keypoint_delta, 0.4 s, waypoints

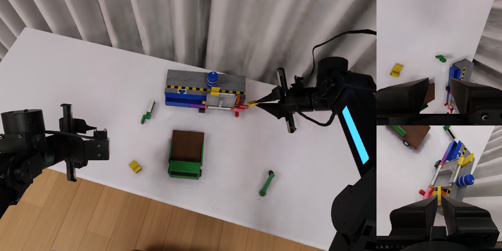R 195 607 324, -69 67 28, -29 -61 74, 4. L -235 577 217, 30 78 55, 5 -58 81, 32. Camera 763, 0 92 39, 100 0 0

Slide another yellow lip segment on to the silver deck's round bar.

R496490538489491493507509495 L489495475430475536462489540
